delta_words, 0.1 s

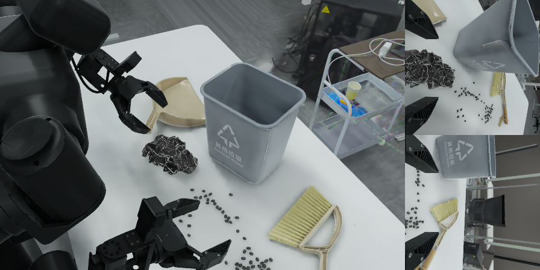R 45 697 447, 80 26 54, 56 2 -83, 108. L -109 733 798, 73 64 -25, -36 4 -93, 108. Camera 872, 1 70 71, 100 -1 0

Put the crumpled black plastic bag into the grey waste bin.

L right 14 down 4 near 11 tipaway 3 cw 6 tipleft 5
